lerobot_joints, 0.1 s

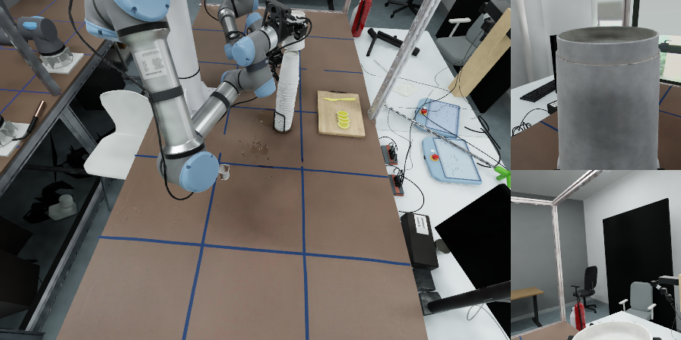R joints 44 -69 117 -14 89 33, 499 -120 547, 58 82 -2, 81 -58 -10, 69. L joints -24 -135 -87 -155 -80 -22, 484 -125 302, 52 -77 -37, -83 -56 0, 82. Camera 409 -1123 1010, -3 57 -82, 100 7 2
{"right_j1.pos": 44.3, "right_j2.pos": -69.1, "right_j3.pos": 116.6, "right_j4.pos": -13.8, "right_j5.pos": 89.1, "right_j6.pos": 32.7, "right_grip.pos": 79, "left_j1.pos": -24.3, "left_j2.pos": -135.5, "left_j3.pos": -87.5, "left_j4.pos": -154.5, "left_j5.pos": -80.3, "left_j6.pos": -21.7, "left_grip.pos": 94}

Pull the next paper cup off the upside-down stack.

{"right_j1.pos": 44.5, "right_j2.pos": -69.1, "right_j3.pos": 116.6, "right_j4.pos": -13.9, "right_j5.pos": 89.1, "right_j6.pos": 30.3, "right_grip.pos": 79, "left_j1.pos": -24.3, "left_j2.pos": -135.5, "left_j3.pos": -87.5, "left_j4.pos": -154.5, "left_j5.pos": -80.3, "left_j6.pos": -21.7, "left_grip.pos": 93}
